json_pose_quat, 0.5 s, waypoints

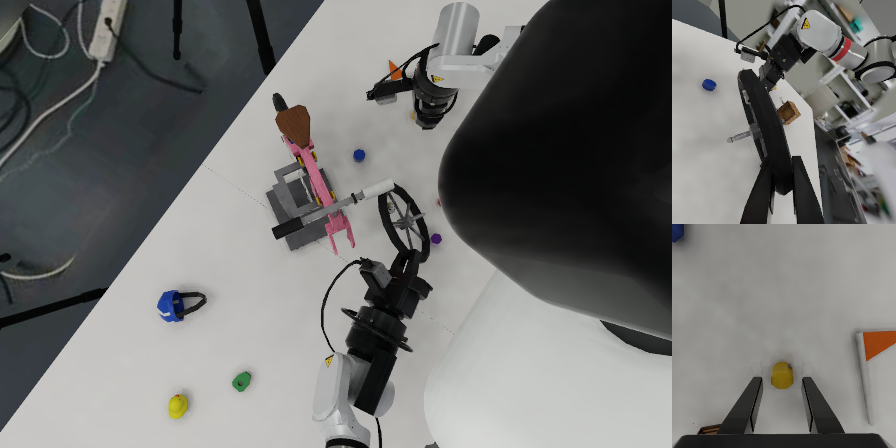R 260 -324 34, 0 0 -100, 62 -79 0, 40. L 113 -25 133, 22 -97 -9, -66 -22 72, 16. Camera 187 109 928, 9 -13 -99, -82 -57 0
{"right": {"position": [0.260, -0.324, 0.034], "rotation": [0.002, -0.945, -0.328, -0.002], "gripper": 0.040}, "left": {"position": [0.113, -0.025, 0.133], "rotation": [0.592, 0.712, -0.197, 0.322], "gripper": 0.016}}

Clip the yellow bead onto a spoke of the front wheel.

{"right": {"position": [0.260, -0.323, 0.025], "rotation": [0.001, -0.944, -0.329, -0.002], "gripper": 0.035}, "left": {"gripper": 0.000}}
